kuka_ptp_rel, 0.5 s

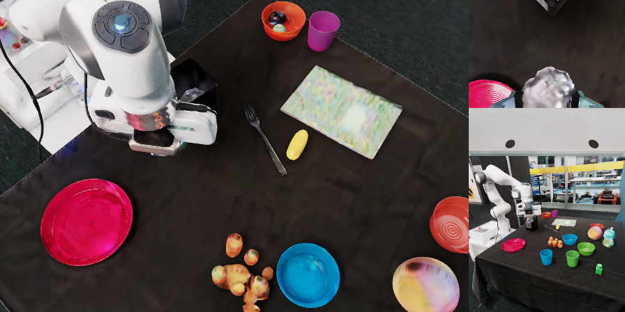R joints 6 -20 -19 -140 -7 121 93, 421 -103 174, -2 1 -100, 83 56 -1, 54. Camera 749 -270 775, -31 34 -89, 74 67 0

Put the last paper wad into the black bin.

PTP_REL {A1 1.94, A2 -8.36, A3 5.92, A4 -5.49, A5 1.40, A6 -3.47, A7 6.07}
GRIP(50.1)
